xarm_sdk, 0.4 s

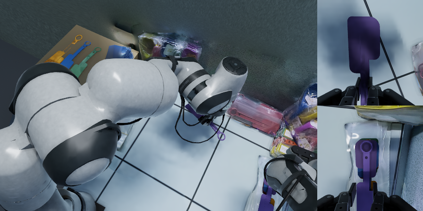R 381 -369 105, 0 3 -100, 4 -100 -3, 33. L 509 -56 121, -1 0 -100, 89 -45 -1, 16. Camera 84 -38 954, 43 20 -88, 43 -90 0
right.set_servo_cartesian([381.5, -369.5, 104.7, -178.2, 0.1, 2.2])
right.set_gripper_position(317)
left.set_servo_cartesian([509.2, -56.4, 121.0, -179.5, 0.2, 63.4])
left.set_gripper_position(148)

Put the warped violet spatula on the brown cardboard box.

right.set_servo_cartesian([381.7, -369.7, 104.5, -178.2, 0.1, 2.2])
right.set_gripper_position(311)
left.set_servo_cartesian([511.6, 5.5, 153.1, -180.2, 0.1, 55.8])
left.set_gripper_position(0)
